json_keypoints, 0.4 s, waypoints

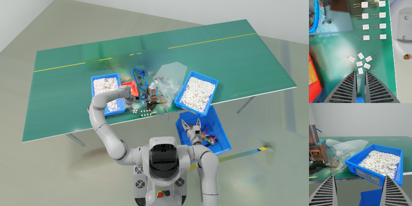R 332 -256 172, 92 1 -38, 2 -100 2, 119. L 525 233 21, 0 0 -100, -100 -4 0, 20. Camera -187 48 1417, 48 -2 -87, -5 -100 -1
{"right": {"points": [221.4, -257.2, 218.0, 331.0, -186.2, 171.1, 333.8, -325.4, 173.6]}, "left": {"points": [524.8, 233.4, 141.4, 504.4, 231.9, 21.5, 544.7, 233.7, 21.4]}}

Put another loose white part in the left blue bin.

{"right": {"points": [221.4, -257.2, 218.0, 331.0, -186.3, 171.1, 333.8, -325.3, 173.6]}, "left": {"points": [525.2, 233.6, 134.7, 504.5, 232.0, 14.7, 546.0, 233.7, 14.7]}}
